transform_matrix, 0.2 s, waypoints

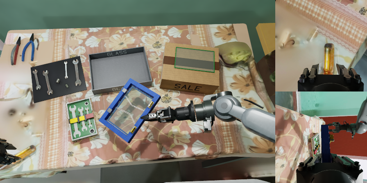R 346 -7 142, -2 97 -24, -2 24 97, 24. L 246 508 45, 2 -11 -99, -82 -57 4, 50. Camera 117 26 916, 41 -1 -91, -4 -100 0
right matrix: -1.000 -0.024 -0.020 0.346 -0.025 0.243 0.970 -0.007 -0.018 0.970 -0.243 0.142; gripper: 0.024
left matrix: 0.572 -0.820 0.022 0.246 -0.814 -0.571 -0.109 0.508 0.102 0.044 -0.994 0.045; gripper: 0.050

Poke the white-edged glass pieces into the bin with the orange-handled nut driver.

right matrix: -1.000 -0.024 -0.019 0.346 -0.025 0.241 0.970 -0.007 -0.019 0.970 -0.242 0.142; gripper: 0.000
left matrix: 0.561 -0.828 0.015 0.243 -0.822 -0.558 -0.114 0.506 0.102 0.051 -0.993 0.033
